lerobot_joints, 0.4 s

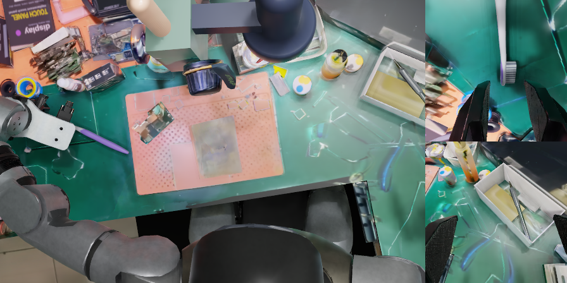R joints 25 -39 -70 -46 33 69 69, 162 -267 169, 73 36 -58, 40 -91 -6, 82. L joints -45 75 -32 64 43 -62 -53, 222 411 32, 6 12 -99, -91 40 -1, 29. Camera 154 -12 865, 3 13 -99, 0 -99 -13
{"right_j1.pos": 25.3, "right_j2.pos": -38.8, "right_j3.pos": -70.3, "right_j4.pos": -46.2, "right_j5.pos": 33.2, "right_j6.pos": 69.1, "right_j7.pos": 69.4, "right_grip.pos": 100, "left_j1.pos": -45.4, "left_j2.pos": 75.2, "left_j3.pos": -31.7, "left_j4.pos": 64.1, "left_j5.pos": 43.1, "left_j6.pos": -61.6, "left_j7.pos": -53.2, "left_grip.pos": 35}

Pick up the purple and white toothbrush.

{"right_j1.pos": 25.3, "right_j2.pos": -38.8, "right_j3.pos": -70.3, "right_j4.pos": -46.2, "right_j5.pos": 33.2, "right_j6.pos": 69.1, "right_j7.pos": 69.4, "right_grip.pos": 100, "left_j1.pos": -44.8, "left_j2.pos": 73.8, "left_j3.pos": -32.7, "left_j4.pos": 64.1, "left_j5.pos": 45.4, "left_j6.pos": -59.9, "left_j7.pos": -51.5, "left_grip.pos": 34}
